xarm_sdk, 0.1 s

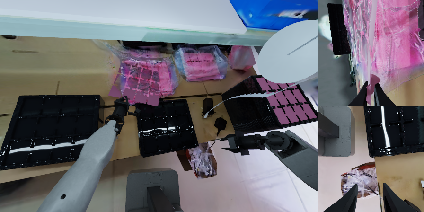R 402 -253 210, -1 35 -93, 100 0 -1, 35. L 677 252 114, 92 -20 -35, -34 8 -94, 9. Base. Camera 389 187 739, 36 -19 -91, -4 -98 19
right.set_servo_cartesian([402.2, -252.9, 210.2, -179.4, -20.8, 90.0])
right.set_gripper_position(327)
left.set_servo_cartesian([676.8, 251.7, 114.1, -110.3, 0.2, -102.1])
left.set_gripper_position(83)
base.move(0.0, 0.0, 0.0)

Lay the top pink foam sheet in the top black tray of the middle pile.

right.set_servo_cartesian([402.2, -252.8, 210.2, -179.4, -20.8, 90.0])
left.set_servo_cartesian([666.6, 239.0, 120.1, -110.5, 0.2, -100.6])
left.set_gripper_position(0)
base.move(-0.1, 0.0, 0.0)
